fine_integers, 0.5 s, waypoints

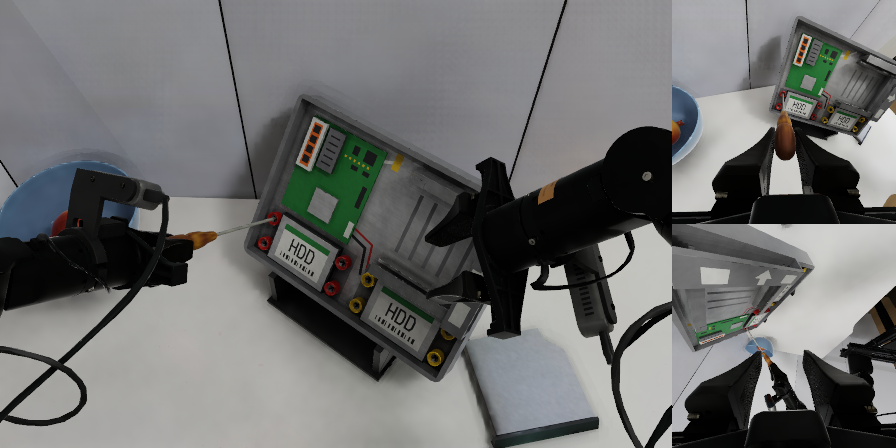R 357 -56 279, 16 58 -80, -98 -1 -21, 52. L 410 234 221, 62 -47 -63, -40 -88 26, 24. Camera 28 19 774, 61 5 -79, 6 -100 -2
35702,-5622,27912,-18591,17239,3921,5195,41006,23377,22066,24864,-3878,10658,2367

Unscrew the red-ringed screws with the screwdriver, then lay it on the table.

35691,-5610,27890,-18590,17241,3928,5188,41109,23321,21932,23961,693,8933,0
